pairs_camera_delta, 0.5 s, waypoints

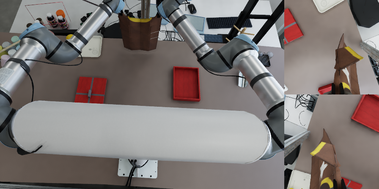R 103 -494 1233, -27 47 84, 37 86 -36, 11. L -130 -508 1233, 22 50 84, 47 -81 35, 11. Camera 1443, 2 -39 -92

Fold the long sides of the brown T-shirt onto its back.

R: position x=+2 y=-2 z=-2 rotation rx=+0.1 ry=-0.1 rz=+0.1 grip=-11 | L: position x=+0 y=-2 z=-1 rotation rx=+0.1 ry=+0.1 rz=+0.0 grip=-10
